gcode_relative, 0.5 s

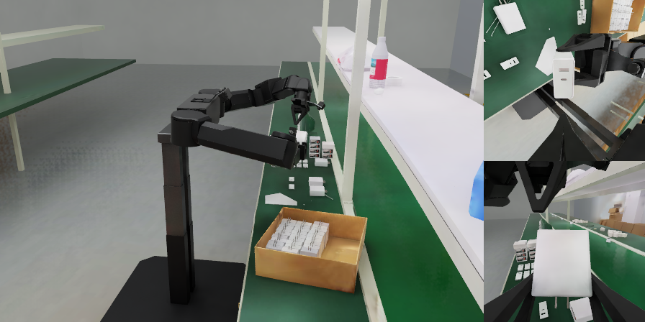R 500 120 228, 24 97 9, 97 -24 -1, 53. L 485 184 303, -17 -58 -80, -20 -77 61, 0. Base. Camera 529 -1696 807, -14 93 -34, 99 15 0

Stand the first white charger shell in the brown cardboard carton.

T1 G91 G1 X2.3 Y-11.1 Z-0.4 A-1.2 B0.5 C-0.1 S12.4
M100 (base) -0.1 -4.9 0.0
